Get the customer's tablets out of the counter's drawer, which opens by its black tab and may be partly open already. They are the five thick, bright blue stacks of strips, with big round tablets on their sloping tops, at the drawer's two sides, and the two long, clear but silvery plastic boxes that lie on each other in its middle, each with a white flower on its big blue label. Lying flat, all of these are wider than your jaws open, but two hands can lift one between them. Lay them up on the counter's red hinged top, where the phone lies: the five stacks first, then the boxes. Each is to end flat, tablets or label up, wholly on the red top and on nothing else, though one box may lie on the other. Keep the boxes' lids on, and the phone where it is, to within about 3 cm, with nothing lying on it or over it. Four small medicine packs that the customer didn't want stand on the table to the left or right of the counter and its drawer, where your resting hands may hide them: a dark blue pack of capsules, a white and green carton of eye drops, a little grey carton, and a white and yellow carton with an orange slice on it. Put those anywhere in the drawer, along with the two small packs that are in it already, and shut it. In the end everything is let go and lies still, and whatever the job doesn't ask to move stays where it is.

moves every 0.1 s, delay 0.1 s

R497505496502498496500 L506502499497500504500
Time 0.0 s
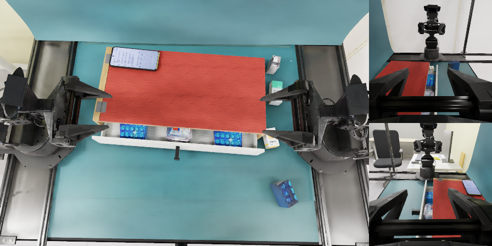C574 R547626289400497502503494600065 L458623294600494498498500400066

R495511491504497491500 L513505497493501508500
R492516485507494487493 L521506495489501512500
R490517479510491485493 L526506493486501515500
R491516477512490485492 L527508493485500516495
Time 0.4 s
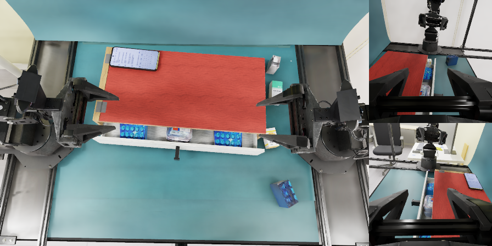C574 R546632287400509499498488599061 L463626294600506499499490400066

R492517476512489485495 L527509493485499516495
R494516477512489485494 L526509493484498516494
R496515476513488486500 L525509493484497516500
R498514477512487486494 L524509493485496516500
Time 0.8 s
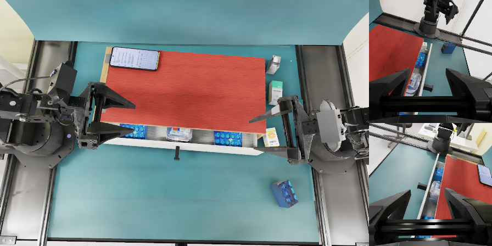C574 R544639280405530490482474595052 L472632292596527497506471405060

R500513477512487487495 L523510493487496515500
R501513478510488487493 L522510493489495515500
R502512478511487487495 L521511492488495515500
R503511481513487489494 L520511492489494515494
